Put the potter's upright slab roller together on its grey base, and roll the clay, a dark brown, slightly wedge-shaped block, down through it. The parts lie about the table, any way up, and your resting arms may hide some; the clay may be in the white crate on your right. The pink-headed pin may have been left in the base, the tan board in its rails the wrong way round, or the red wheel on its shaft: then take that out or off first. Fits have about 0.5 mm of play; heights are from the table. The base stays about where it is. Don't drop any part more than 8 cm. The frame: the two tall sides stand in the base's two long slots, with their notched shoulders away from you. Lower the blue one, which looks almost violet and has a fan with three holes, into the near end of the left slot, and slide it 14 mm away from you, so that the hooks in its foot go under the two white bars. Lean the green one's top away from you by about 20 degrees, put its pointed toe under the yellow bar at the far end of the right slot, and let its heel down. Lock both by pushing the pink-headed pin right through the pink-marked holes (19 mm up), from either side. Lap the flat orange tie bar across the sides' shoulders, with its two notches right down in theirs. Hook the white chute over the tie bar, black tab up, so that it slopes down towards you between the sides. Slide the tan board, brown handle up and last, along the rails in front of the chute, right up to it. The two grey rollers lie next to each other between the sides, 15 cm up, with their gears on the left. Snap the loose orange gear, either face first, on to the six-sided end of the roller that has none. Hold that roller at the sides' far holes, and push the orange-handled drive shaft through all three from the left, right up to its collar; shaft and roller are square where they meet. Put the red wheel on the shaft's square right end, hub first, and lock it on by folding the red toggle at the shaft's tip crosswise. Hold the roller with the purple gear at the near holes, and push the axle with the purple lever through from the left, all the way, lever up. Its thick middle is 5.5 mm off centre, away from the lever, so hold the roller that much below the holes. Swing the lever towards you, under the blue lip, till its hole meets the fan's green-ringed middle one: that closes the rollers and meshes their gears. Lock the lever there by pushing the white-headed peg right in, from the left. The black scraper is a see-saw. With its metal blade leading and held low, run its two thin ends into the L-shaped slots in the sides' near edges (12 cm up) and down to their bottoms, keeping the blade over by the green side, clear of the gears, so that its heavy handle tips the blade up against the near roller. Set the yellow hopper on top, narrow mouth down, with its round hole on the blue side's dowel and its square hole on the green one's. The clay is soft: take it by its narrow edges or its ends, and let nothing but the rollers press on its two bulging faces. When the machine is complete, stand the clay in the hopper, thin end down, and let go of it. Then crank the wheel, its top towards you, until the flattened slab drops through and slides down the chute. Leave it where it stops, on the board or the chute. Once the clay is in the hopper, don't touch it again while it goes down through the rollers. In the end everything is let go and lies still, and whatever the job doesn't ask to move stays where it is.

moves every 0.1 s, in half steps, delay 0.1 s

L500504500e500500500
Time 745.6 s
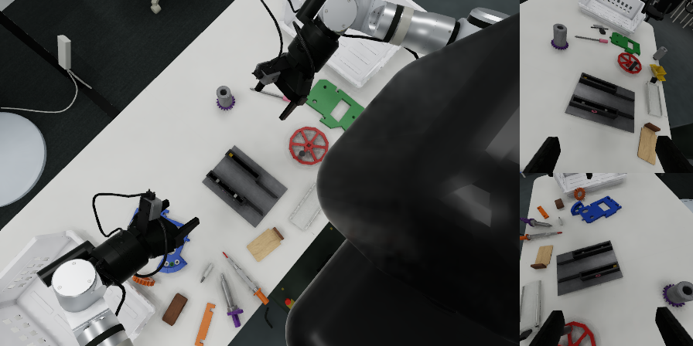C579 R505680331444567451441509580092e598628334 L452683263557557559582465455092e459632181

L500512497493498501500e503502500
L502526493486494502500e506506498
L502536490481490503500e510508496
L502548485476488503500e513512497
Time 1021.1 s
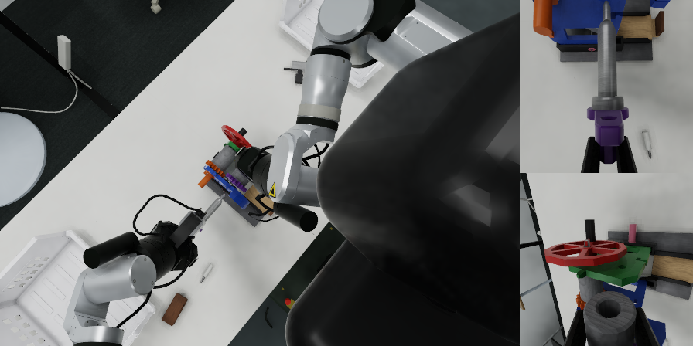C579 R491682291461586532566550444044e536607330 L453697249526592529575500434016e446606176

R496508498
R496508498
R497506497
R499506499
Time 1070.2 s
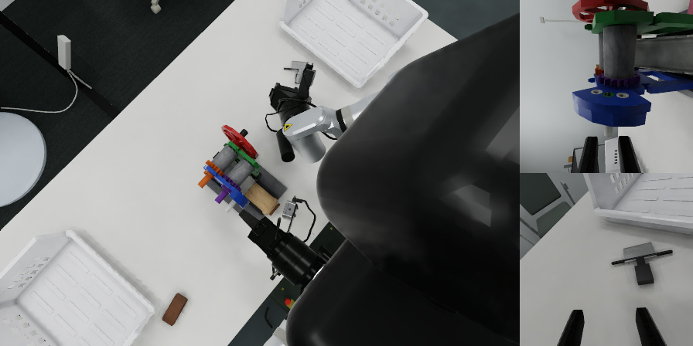C579 R519719362490555583595531491053e578645318 L487689262425517564513598488020e495651178

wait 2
R511508506503502489500e492506488
R539524516509504465500e478518466
R564538512510506445500e468524449
R561538499505506455500e473520454
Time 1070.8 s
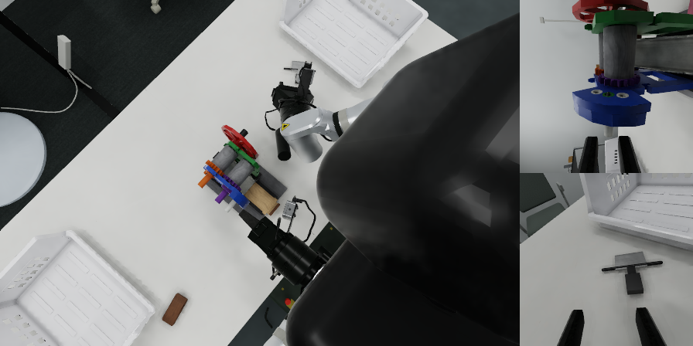C579 R527723366504551586599508491053e575647314 L487689262425517564513598488020e495651178

R527520492500502482500e489510478
R506506495
hold
hold
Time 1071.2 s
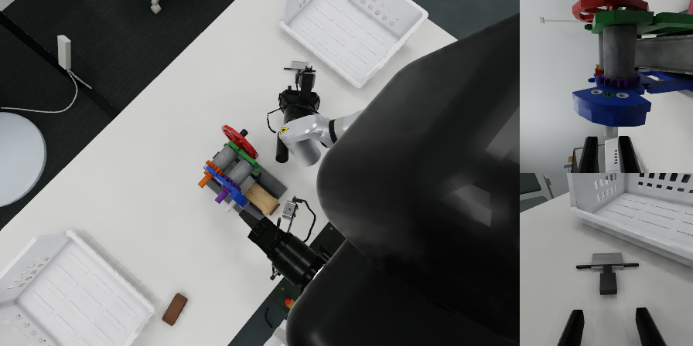C579 R530726364509550586599500490053e573649309 L487689262425517564513598488020e495651178

hold
R499504511500500500491
R500510521500500500491
R501512528500502500495
R498508518
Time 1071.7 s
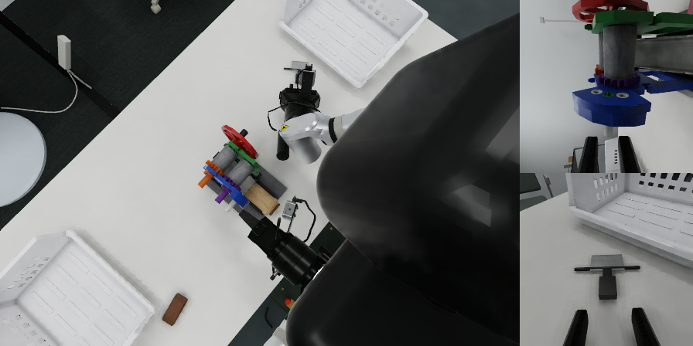C579 R531727367509550586599500490044e572649310 L487689262425517564513598488020e495651178

R498506518
R499512520
R501512526
R499506517
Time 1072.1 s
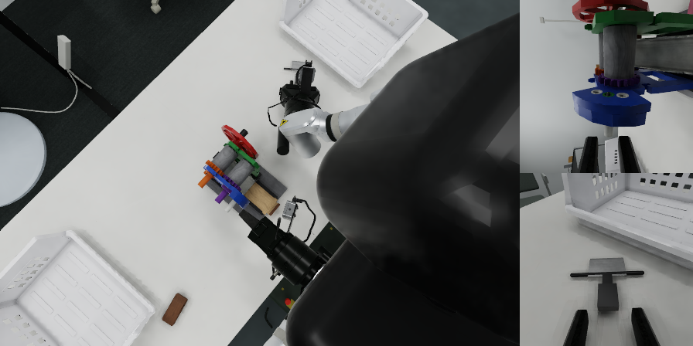C579 R531730371509550586599500490044e568648309 L487689262425517564513598488020e495651178

R498506518
R497512521
R498506515501500501460
R496498504501500501460
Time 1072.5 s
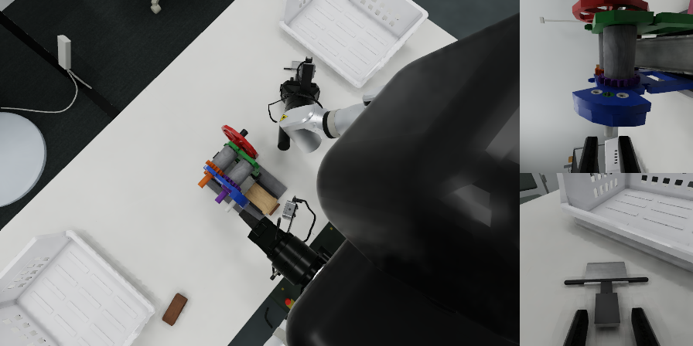C579 R532732375509551586599500489037e565648309 L487689262425517564513598488020e495651178

R496498498500500500471
R497498500500500500477
R499498501500500500477
R497498500500500500477
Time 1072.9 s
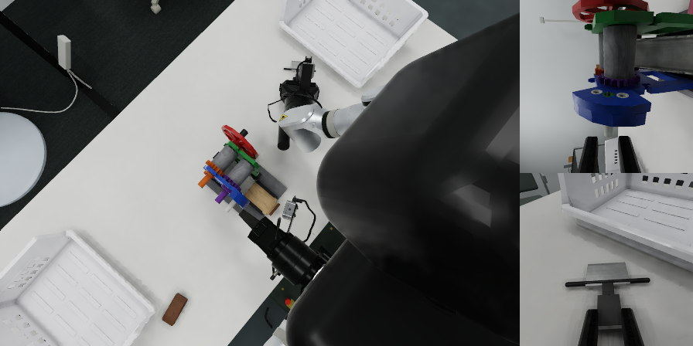C579 R531732375509550586599500490024e565648309 L487689262425517564513598488020e495651178

R500478500
R499456501
R505422503
R508396503
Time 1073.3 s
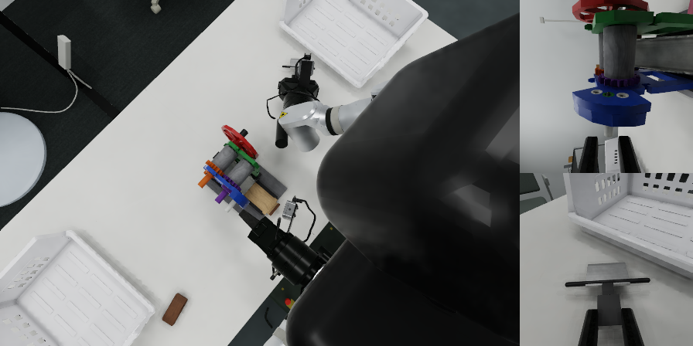C579 R530725375509550586599500490024e570647313 L487689262425517564513598488020e495651178

R507434505
R505482506
R506502500
hold
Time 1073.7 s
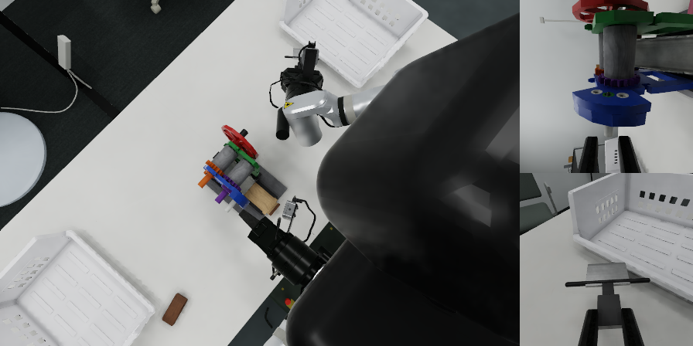C579 R531714375509550586599500489024e579645319 L487689262425517564513598488020e495651177

hold
L488506481500498500500e500494484
L460514434503494500500e498480446
L432522381501490501500e494458406
L424522351497490503500e495440389
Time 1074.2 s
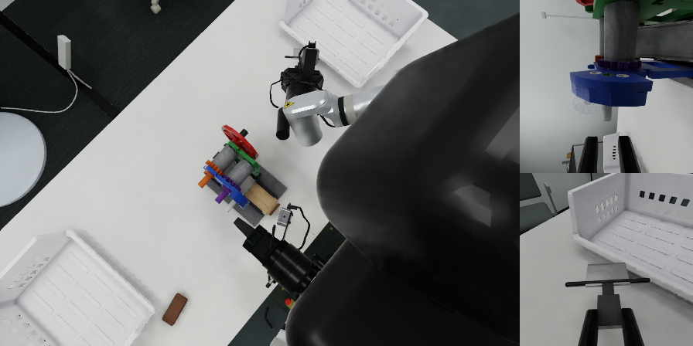C579 R531714375509550586599500489024e579645319 L482690254424516563513599491020e495648171

L439512359494494502500e496434399
L462504403494498502500e497450433
L484500458e499476472
L496500490
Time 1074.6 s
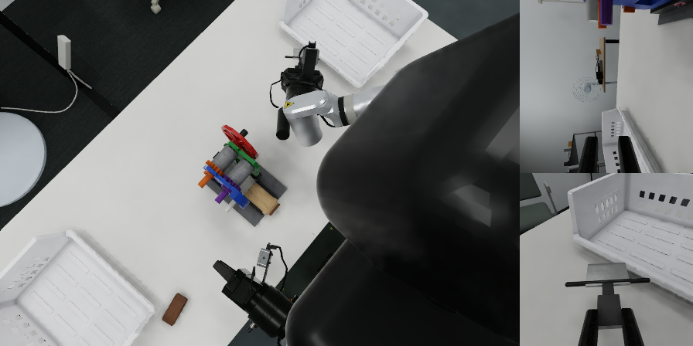C579 R531714375509550586599500489024e579645319 L471692232422516560512599490020e495638155

hold
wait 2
L514498450499502501500e503478473
L549486363497510500500e511436434
L565482341495512497500e513420424
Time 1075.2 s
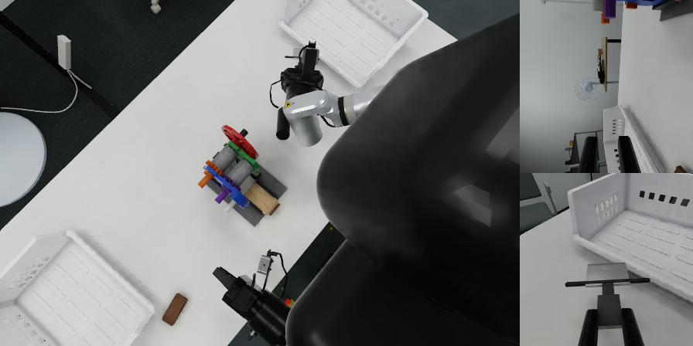C579 R531714375509550586599500489024e579645319 L473690224422514561511599491020e495635152

L539494409493508495500e508454461
L510498478
hold
hold
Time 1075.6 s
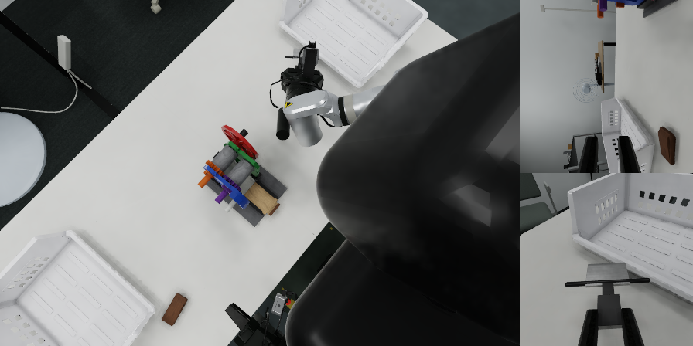C579 R531714375509550586599500489024e579645318 L480689209425517564513598488020e496627143

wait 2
R497504487499496499490e503502497
R486512451492486494490e508508488
R472522402484474488490e514516474
R463528356478464485490e521522460
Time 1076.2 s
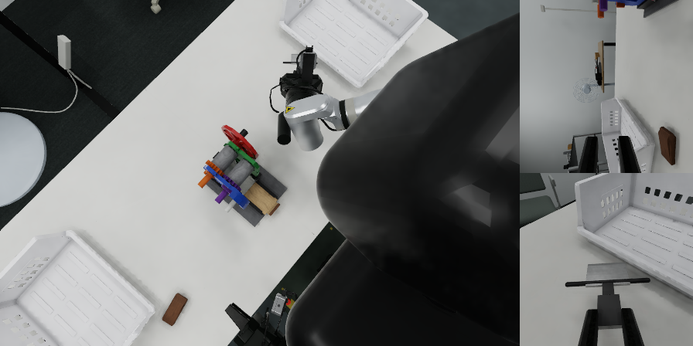C579 R529716369505553584600496497024e581646317 L480689209426517564513598488020e496627143

R460524319473458484490e526526451
R464512294470454484490e529526442
R470494286468450488490e533524438
R477476288468452491490e535520437
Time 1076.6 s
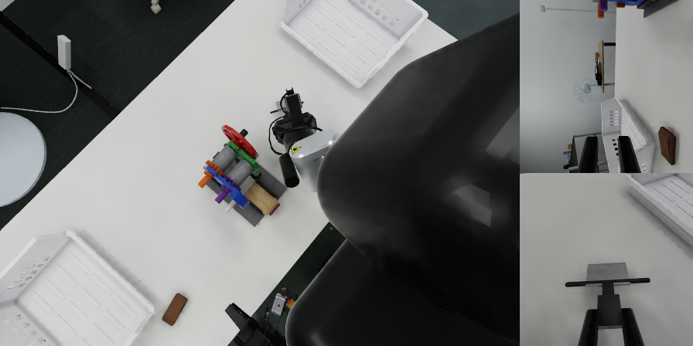C579 R521718332487569571594486530024e586650307 L480689209426517564513598488020e496627143

R485458305471456494490e532516437
R490446329472462498490e529512442
R497444364476470500490e526508451
R499452402483478502490e519504461
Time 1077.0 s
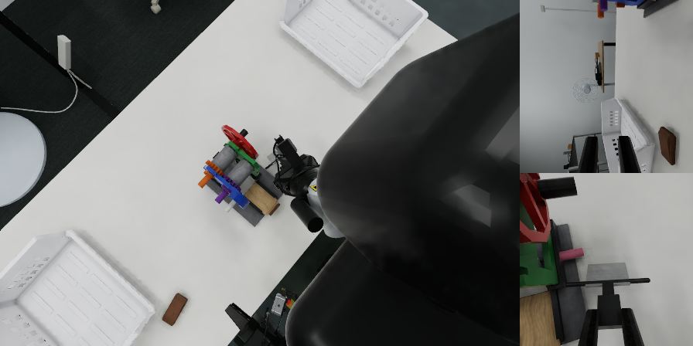C579 R518709295471582550579491560024e592653296 L480689209426517564513598488020e496627143

R499470442489486502490e513502475
R500488476496494501490e506500489
R500496494
hold
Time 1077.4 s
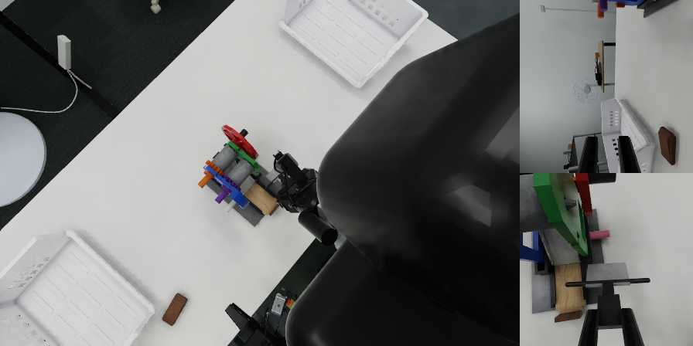C579 R518704285467585542574496567024e594654291 L480689209426517564513598488020e496627143

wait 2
R481506485497498500490e477504501
R440514454493490501490e429508510
R410516438493482501490e391504516
R419506454497484503490e406500514
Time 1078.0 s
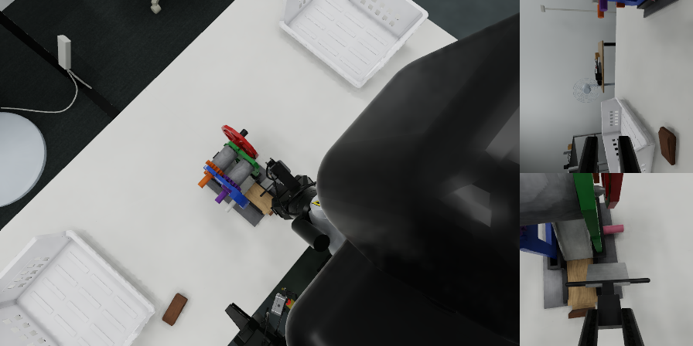C579 R512707279466587537571498571024e587655292 L480689209426517564513598488020e496627143

R456496483500492503490e451498506
R486496496
hold
hold
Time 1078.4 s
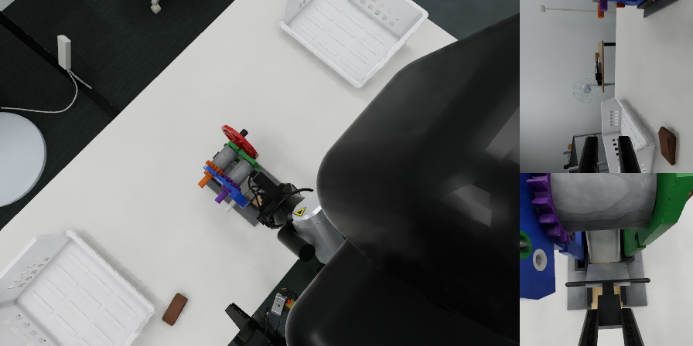C579 R504707274463586534567500574024e577654294 L480689209426517564513598488020e496627143

hold
R493496507
R488494513
R485492516
R488492513
R491494511
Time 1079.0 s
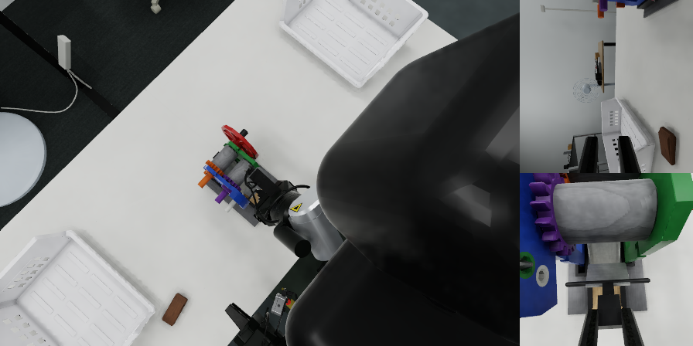C579 R502706276463587534567499574024e576654295 L480689209426517564513598488020e496627143

R488484513501500501490
R485474516
R485468513
R490466509
